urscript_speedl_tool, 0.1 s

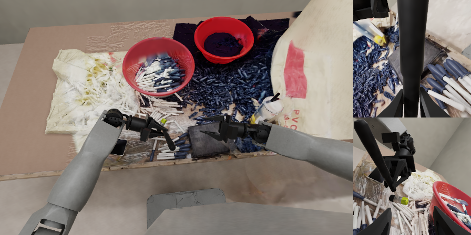R 105 627 250, -99 0 15, 13 -50 86, 48. L -52 694 247, 92 38 -13, -34 56 -75, 19. Base. Head -6 66. Camera 841, 0 91 41, 100 0 0

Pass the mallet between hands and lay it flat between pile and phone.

speedl(in_tool([0.000, 0.000, 0.000, 0.00, 0.00, 0.00]), a=5) # right
rq_move(113) # right
speedl(in_tool([-0.025, 0.047, -0.068, -0.51, -0.32, 0.33]), a=5) # left
rq_move(255) # left
set_base([0.000, 0.000, 0.00])
set_head([0.00, 0.00])
